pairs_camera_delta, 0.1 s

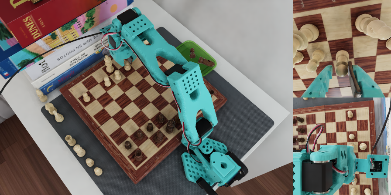R -38 -91 597, -8 35 93, 83 -49 26, 10. Camera 559, 1 -45 -89

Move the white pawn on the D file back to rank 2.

position x=+0 y=+3 z=+9 rotation rx=-1.4 ry=+1.2 rz=+0.2 grip=-10
